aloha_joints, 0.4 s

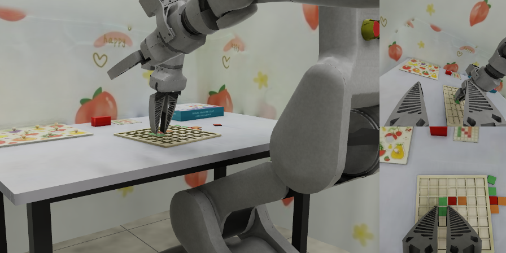R joints 12 -4 -120 -83 167 -14 -56, 497 91 26, 22 3 -98, 16 -99 0, 22. L joints 156 4 -13 -168 -37 25 9, 369 240 207, 94 -4 -34, 8 -94 34, 119. Camera -440 707 230, 78 -60 -18, -61 -79 1
[2.723, 0.062, -0.230, -2.935, -0.645, 0.443, 0.162, 0.99, 0.207, -0.066, -2.095, -1.451, 2.918, -0.247, -0.973, 0.19]

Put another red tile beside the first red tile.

[2.723, 0.062, -0.230, -2.935, -0.645, 0.443, 0.162, 0.99, 0.251, -0.130, -2.118, -1.485, 2.837, -0.385, -0.891, 0.24]
